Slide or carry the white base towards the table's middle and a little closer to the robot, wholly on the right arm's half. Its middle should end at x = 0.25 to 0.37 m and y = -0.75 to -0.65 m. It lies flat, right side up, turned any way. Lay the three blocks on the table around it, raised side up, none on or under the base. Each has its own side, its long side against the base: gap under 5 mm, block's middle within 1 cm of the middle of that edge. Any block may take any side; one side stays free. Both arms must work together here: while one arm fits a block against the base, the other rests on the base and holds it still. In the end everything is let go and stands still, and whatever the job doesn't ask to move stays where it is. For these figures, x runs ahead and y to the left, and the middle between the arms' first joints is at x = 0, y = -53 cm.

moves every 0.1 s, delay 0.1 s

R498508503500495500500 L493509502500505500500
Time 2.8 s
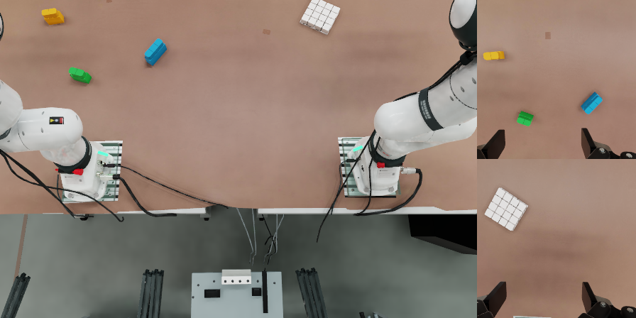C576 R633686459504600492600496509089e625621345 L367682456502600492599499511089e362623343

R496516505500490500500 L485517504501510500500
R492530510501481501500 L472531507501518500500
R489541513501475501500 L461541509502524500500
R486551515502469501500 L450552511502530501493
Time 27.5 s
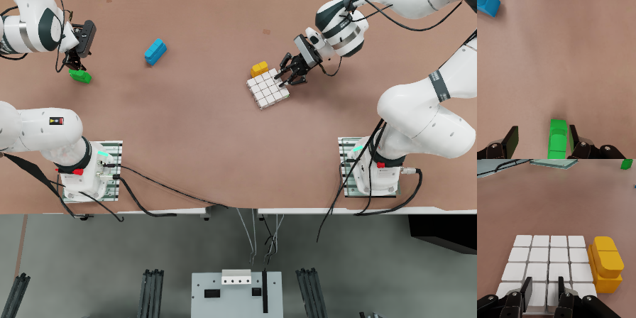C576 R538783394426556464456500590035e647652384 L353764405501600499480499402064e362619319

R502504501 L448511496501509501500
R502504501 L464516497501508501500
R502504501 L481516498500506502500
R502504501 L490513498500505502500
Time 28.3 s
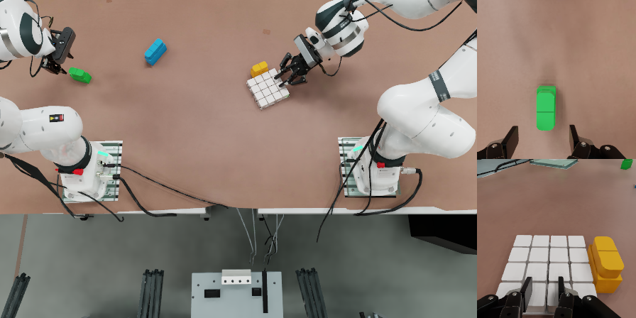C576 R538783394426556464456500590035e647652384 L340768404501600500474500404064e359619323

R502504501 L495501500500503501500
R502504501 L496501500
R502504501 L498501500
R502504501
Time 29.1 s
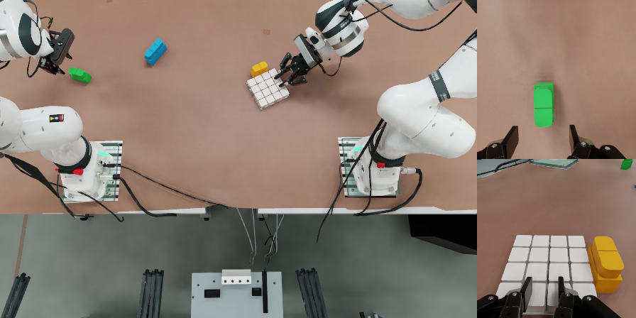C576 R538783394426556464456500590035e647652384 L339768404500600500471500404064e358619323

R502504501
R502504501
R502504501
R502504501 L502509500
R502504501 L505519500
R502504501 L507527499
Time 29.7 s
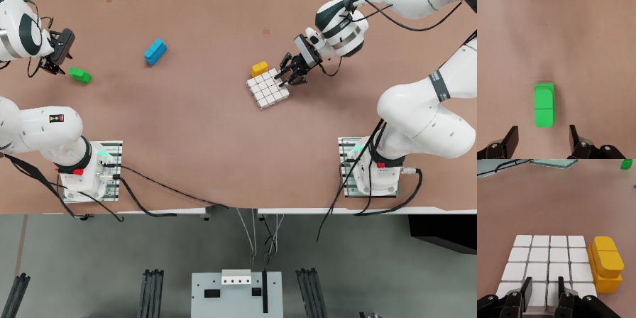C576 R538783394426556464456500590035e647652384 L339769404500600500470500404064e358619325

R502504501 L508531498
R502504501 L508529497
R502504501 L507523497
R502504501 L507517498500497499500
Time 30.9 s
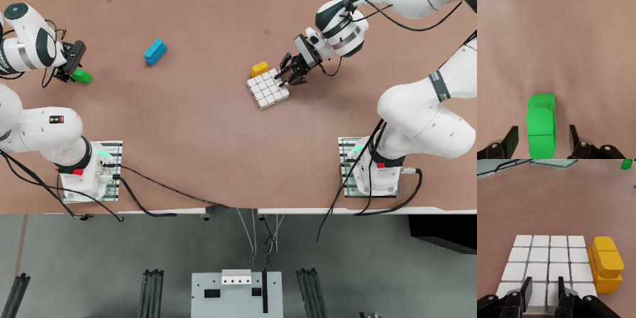C576 R538783394426556464456500590035e647652384 L341783404499600500469500405064e356622341

R502504501 L506500500500496499500
R502504501 L506499501500496499500
R502504501 L506499501500496499500
R502504501 L505499501500497499460
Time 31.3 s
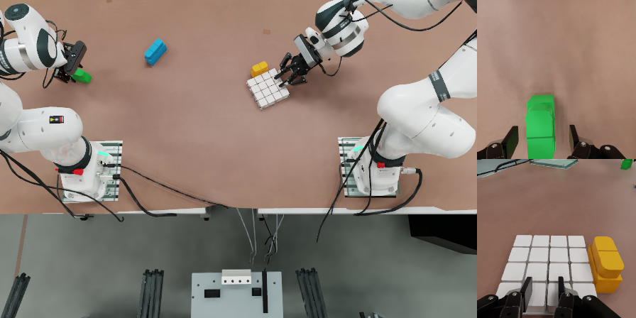C576 R538783394426556464456500590035e647652384 L341784404499600500470500405064e356623341

R502504501 L504499501500498499460
R502504501 L502499500500499499460
R502504501 L500499500500500500460
R502504501 L499499500500500500468
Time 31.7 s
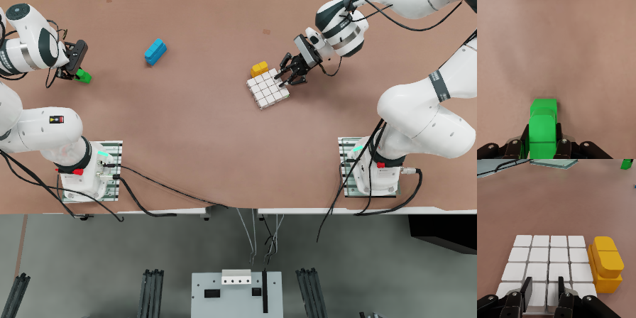C576 R538783394426556464456500590035e647652384 L343784404500600500472500404031e357623341

R502504501 L498499499500500500468
R502504501 L498499499500500500468
R502504501 L498499499
R502504501 L498499499
R502504501 L498499499
R502504501 L499499499
R502504501 L499499500
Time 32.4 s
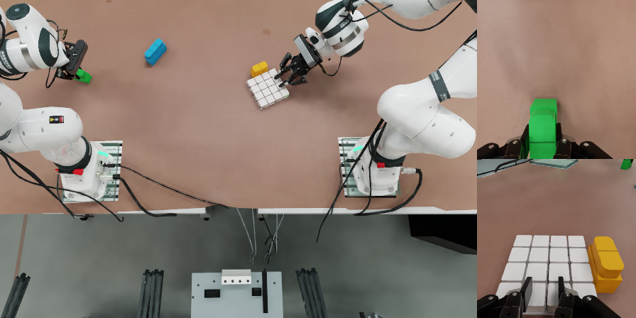C576 R538783394426556464456500590035e647652384 L342783404500600500473500404031e357622341

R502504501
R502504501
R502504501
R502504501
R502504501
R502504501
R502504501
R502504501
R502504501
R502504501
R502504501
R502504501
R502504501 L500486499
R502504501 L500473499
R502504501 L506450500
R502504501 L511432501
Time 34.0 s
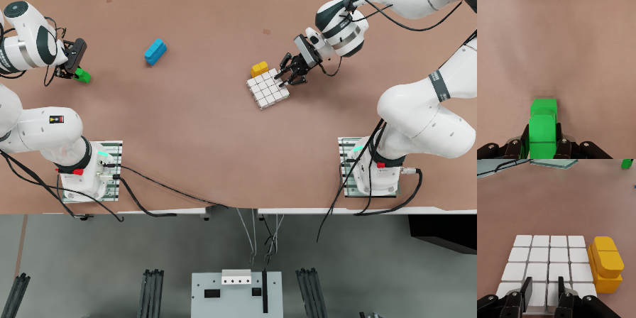C576 R538783394426556464456500590035e647652384 L343779404501600499472499404031e358621334

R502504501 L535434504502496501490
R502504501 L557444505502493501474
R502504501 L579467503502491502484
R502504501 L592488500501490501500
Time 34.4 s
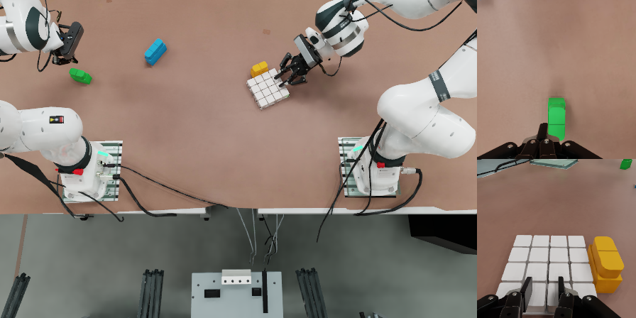C576 R538783394426556464456500590035e647652384 L354760406499600500475500403000e361619317

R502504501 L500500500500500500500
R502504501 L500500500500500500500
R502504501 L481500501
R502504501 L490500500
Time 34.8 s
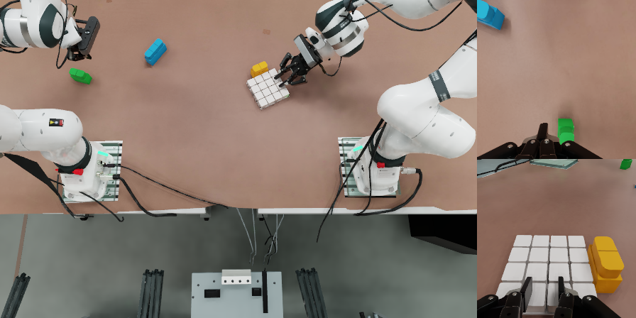C576 R538783394426556464456500590035e647652384 L362758407499600501477500403000e363619313

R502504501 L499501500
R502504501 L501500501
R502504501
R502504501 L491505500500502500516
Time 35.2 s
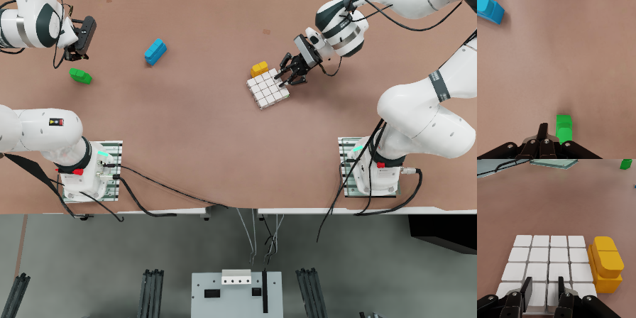C576 R538783394426556464456500590035e647652384 L361758407499600500478500403000e363619313

R502504501 L482509499500502500516
R502504501 L468516498500503500540
R502504501 L458523496500504499528
R502504501 L454528497500504499540
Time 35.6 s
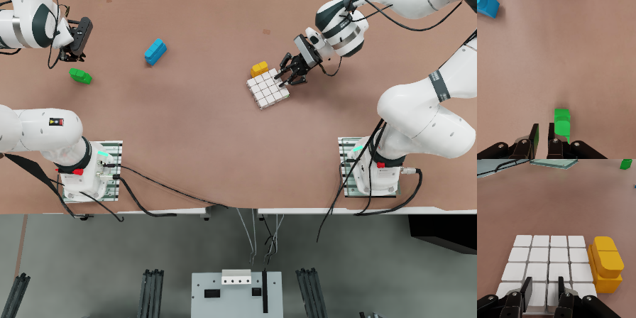C576 R538783394426556464456500590035e647652384 L356759406499600500475500403022e362619313

R502504501 L455531497500503499530
R502504501 L464528499500503500526
R502504501 L473525500500502500514
R502504501 L484519501500502501508
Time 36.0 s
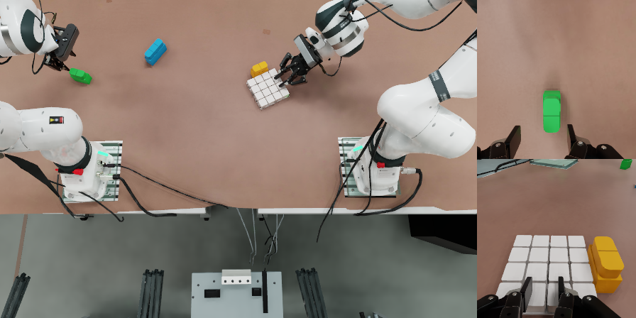C576 R538783394426556464456500590035e647652384 L343765404500600500472500404066e360619318

R502504501 L491513503
R502504501 L494510504
R502504501 L495508504
R502504501 L495508504
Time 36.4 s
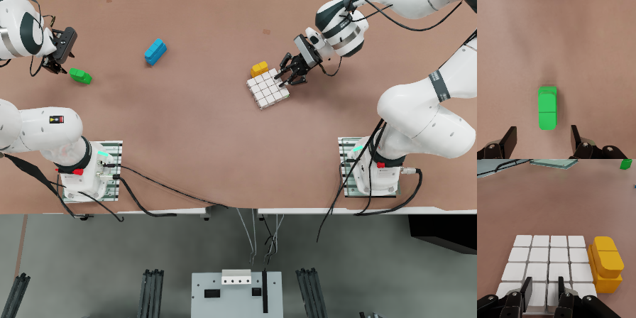C576 R538783394426556464456500590035e647652384 L341766404500600500471500404067e359619321

R502504501 L495508504
R502504501 L496507503
R502504501 L497506502
R502504501 L498504501
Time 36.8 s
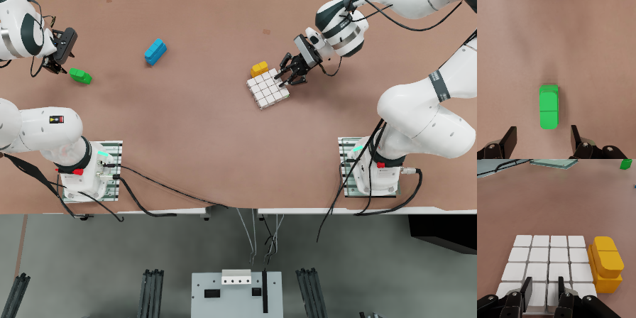C576 R538783394426556464456500590035e647652384 L341768404499600500471500404067e359619322

R502504501 L498501502
R502504501 L499499502
R502504501 L499498501
R502504501 L500498500
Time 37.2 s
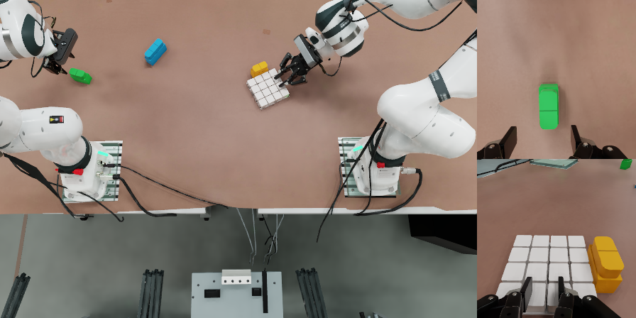C576 R538783394426556464456500590035e647652384 L340769405499600500471500404067e358619324

R502504501
R502504501
R502504501
R502504501
R502504501
R502504501
R502504501 L503509498
R502504501 L505519497
R502504501 L506527496
R502504501 L507532496
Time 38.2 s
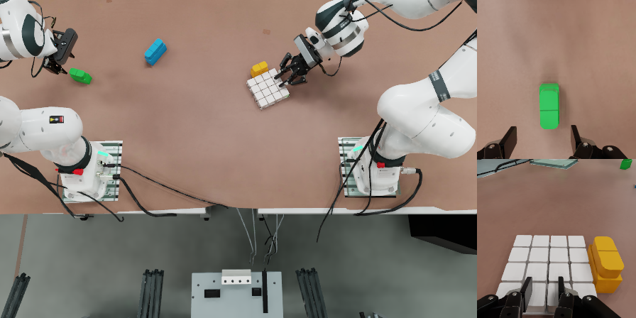C576 R538783394426556464456500590035e647652384 L340770405499600501471500404067e358619326

R502504501 L508532496
R502504501 L508526497
R502504501 L509522498
R502504501 L510517499
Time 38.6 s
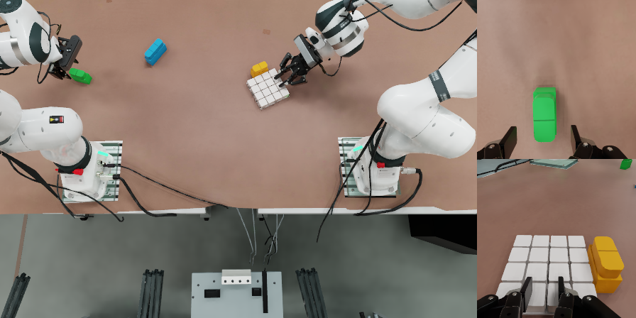C576 R538783394426556464456500590035e647652384 L340778403499600500471499404067e357620333

R502504501 L510514500
R502504501 L510514500
R502504501 L510514500
R502504501 L510514500
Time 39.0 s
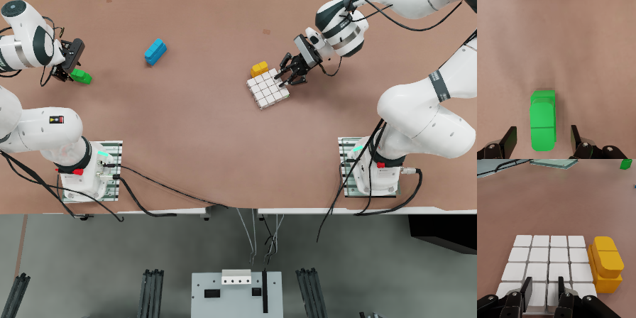C576 R538783394426556464456500590035e647652384 L341781403498600500470499405067e357621337

R502504501 L510512499
R502504501 L509509500
R502504501 L509506500
R502504501 L509504501
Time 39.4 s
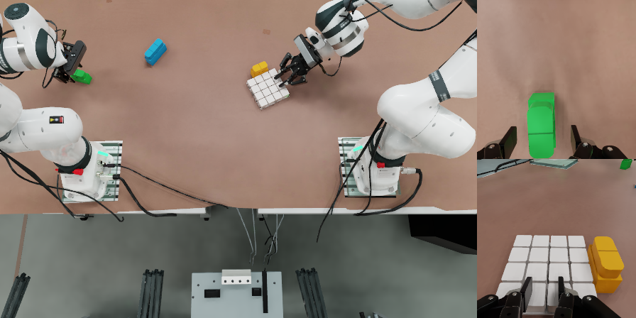C576 R538783394426556464456500590035e647652384 L341783403498600500470499405067e357622340

R502504501 L509504501
R502504501 L509504501
R502504501 L508504500501499499460
R502504501 L506503499500499499460
R502504501 L503502498500499499460
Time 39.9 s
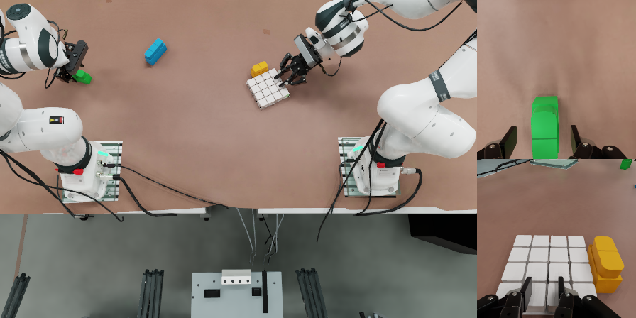C576 R538783394426556464456500590035e647652384 L343783404499600500471500404050e357622340

R502504501 L500501498500500499460
R502504501 L499500499500500500466
R502504501 L499500499500501500468
R502504501 L499500499500501500468
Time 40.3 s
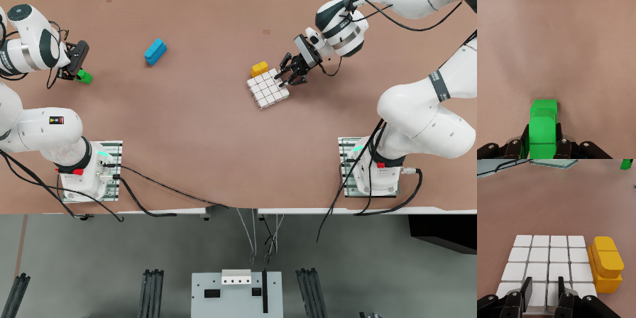C576 R538783394426556464456500590035e647652384 L343784403500600500472500404031e357622341

R502504501 L499500499500501500468
R502504501
R502504501
R502504501
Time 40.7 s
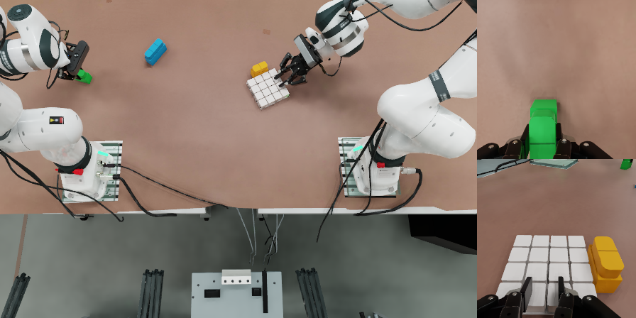C576 R538783394426556464456500590035e647652384 L343784403500600500471500404031e357622340

R502504501
R502504501
R502504501
R502504501
R502504501
R502504501
R502504501
R502504501
R502504501
R502504501
R502504501
R502504501
R502504501
R502504501
R502504501 L499486499
R502504501 L499472499
R502504501 L506449500
R502504501 L513428502501499500490
R502504501 L537426507502497501490
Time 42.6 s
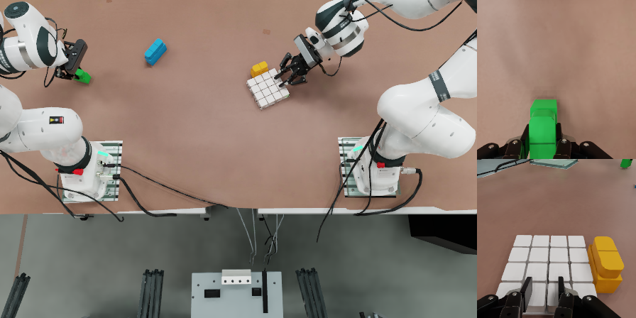C576 R538783394426556464456500590035e647652384 L344778403501600498471499404031e358621333

R502504501 L559433511502494501490
R502504501 L580454508502491502490
R502504501 L593475505501489502490
R502504501 L597489499500488501490
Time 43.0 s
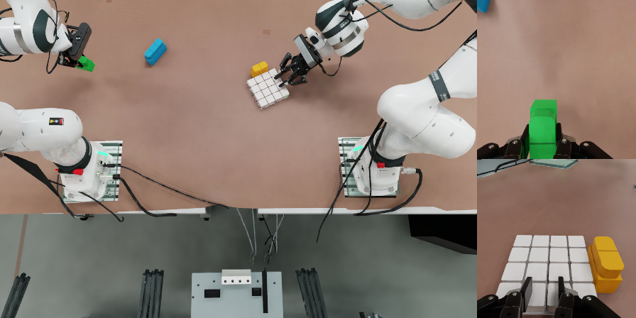C576 R538783394426556464456500590035e647652384 L362762406500600501476501403031e363619317

R502504501 L597496494499488500490
R502504501 L595496490499488500490
R502504501 L594496489499488500490
R502504501 L595495489499487500490
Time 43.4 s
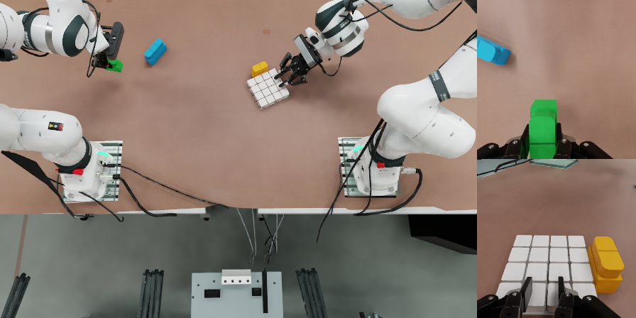C576 R538783394426556464456500590035e647652384 L388762402499600502485502401031e366619315

R502504501 L597496488498487499490
R502504501 L599496485498487499490
R502504501 L600497483497487499490
R502504501 L601498481497487499490
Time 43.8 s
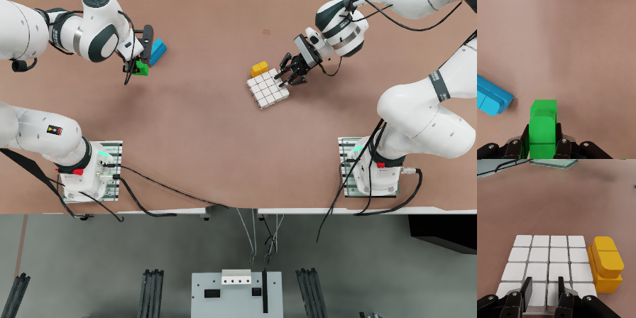C576 R538783394426556464456500590035e647652384 L411762398499600503494503400031e370619317

R502504501 L601498480497488499490
R502504501 L600498480497488500490
R502504501 L599498480498488501490
R502504501 L599498481498488501490
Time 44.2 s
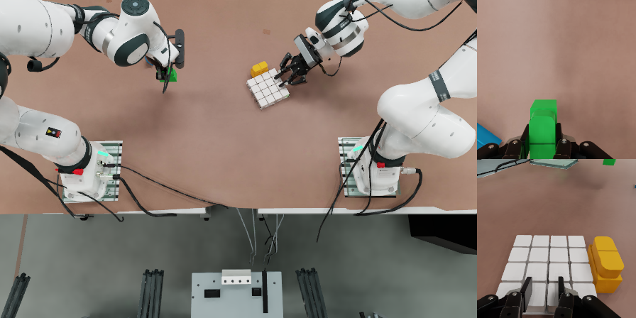C576 R538783394426556464456500590035e647652384 L437762391500600502505502400031e375620324

R502504501 L600499481498488501490
R502504501 L600499480498488501490
R502504501 L600500480498488501490
R502504501 L601500480498487501490
